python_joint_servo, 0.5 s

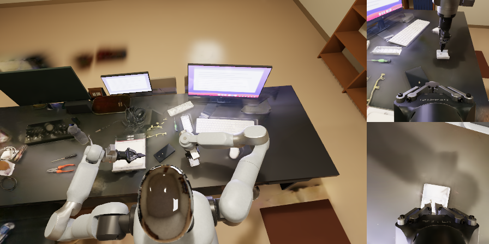R joints 16 57 -79 104 -27 32 -74, 393 -139 39, 3 -13 -99, -29 95 -13, 8. L joints 68 -34 -25 -102 -23 17 71, 402 170 150, 14 -82 -56, -99 -17 0, 0. Camera -104 -43 1278, 54 -4 -84, -10 -99 -2
right.servo_j([0.276, 0.990, -1.386, 1.823, -0.464, 0.560, -1.284])
right.gripper.move(0.008)
left.servo_j([1.178, -0.592, -0.444, -1.776, -0.401, 0.293, 1.247])
left.gripper.move(0.000)

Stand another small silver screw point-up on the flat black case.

right.servo_j([0.301, 1.003, -1.475, 1.799, -0.509, 0.540, -1.190])
left.gripper.move(0.001)
